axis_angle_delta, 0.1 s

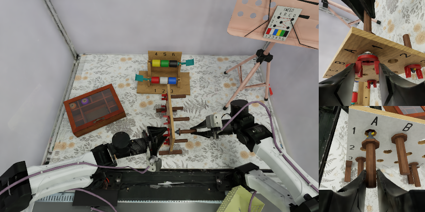R 165 -93 190, 0 97 -26, 96 7 26, 15. L 150 22 188, 27 -95 -12, -50 -3 -86, 37. Camera -125 44 896, 50 0 -87, 1 -100 1

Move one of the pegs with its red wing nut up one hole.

right position: 0.3 0.6 0.2; rotation: 0.01 -0.26 -0.97 1.1; gripper: 0.0
left position: 0.0 -0.2 0.2; rotation: -0.71 0.42 -0.56 0.1; gripper: 2.1
